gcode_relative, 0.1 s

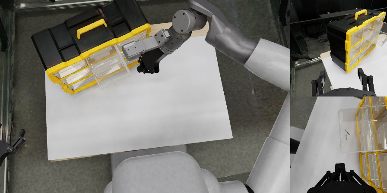R 411 13 316, -17 54 -82, 94 34 2, 2. L 257 437 321, 90 -35 -26, -36 -93 1, 72. Camera 131 27 1132, 22 -2 -97, -11 -99 0

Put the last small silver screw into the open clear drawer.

T1 G91 G1 X4.5 Y22.6 Z1.0 A0.4 B0.3 C-1.1 S0.0
